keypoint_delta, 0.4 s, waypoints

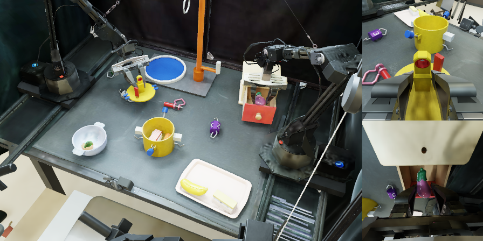R 296 858 886, 0 100 -2, 98 0 -17, 36. L -158 845 961, 42 39 -82, -89 0 -46, 24. Camera 948, 0 74 68, 100 0 0

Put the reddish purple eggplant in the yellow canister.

R458455490504499486492500516 L500500500521500511479500489
